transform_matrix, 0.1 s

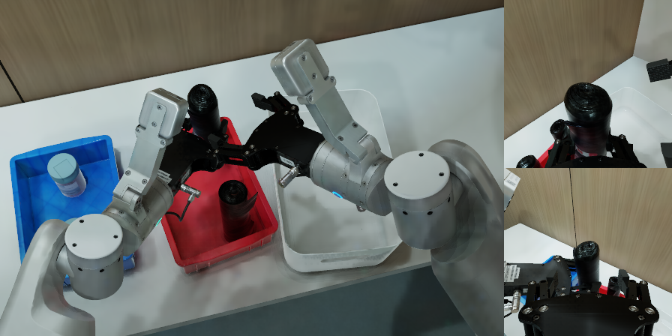R 591 -27 399, 73 55 -41, 60 -80 0, 71. L 644 11 322, 75 -58 -31, -61 -79 0, 33. Camera 193 42 1055, 45 -9 -89, -20 -98 0
right matrix: 0.333 0.598 0.729 0.591 0.243 -0.802 0.546 -0.027 0.911 -0.004 -0.412 0.399; gripper: 0.071
left matrix: 0.249 -0.611 0.752 0.644 -0.187 -0.792 -0.582 0.011 0.950 0.005 -0.311 0.322; gripper: 0.033

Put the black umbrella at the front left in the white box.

right matrix: 0.333 0.598 0.729 0.592 0.255 -0.801 0.541 -0.027 0.908 0.006 -0.419 0.401
left matrix: 0.247 -0.612 0.751 0.643 -0.187 -0.791 -0.583 0.009 0.951 0.004 -0.310 0.323; gripper: 0.014
